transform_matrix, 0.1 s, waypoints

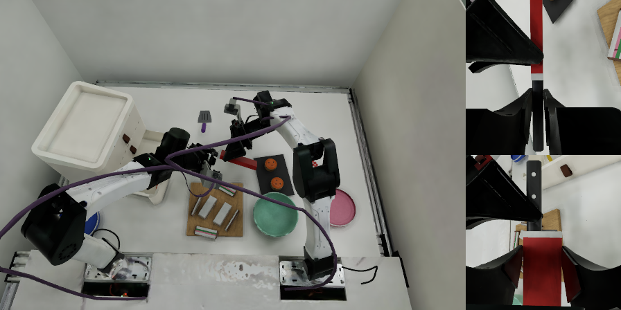R 351 -27 150, -27 88 -39, 76 -6 -65, 50. L 340 22 162, 36 -74 -57, -61 28 -74, 14. Camera -89 -42 963, 47 0 -88, 3 -100 2
right matrix: 0.596 0.758 -0.265 0.351 0.465 -0.057 0.883 -0.027 0.655 -0.650 -0.386 0.150; gripper: 0.050
left matrix: -0.710 -0.608 0.356 0.340 -0.611 0.280 -0.740 0.022 0.350 -0.743 -0.571 0.162; gripper: 0.014

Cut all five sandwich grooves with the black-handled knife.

right matrix: 0.604 0.752 -0.264 0.350 0.466 -0.065 0.882 -0.029 0.646 -0.656 -0.390 0.150; gripper: 0.035
left matrix: -0.708 -0.609 0.358 0.338 -0.617 0.285 -0.734 0.026 0.345 -0.740 -0.577 0.160; gripper: 0.042
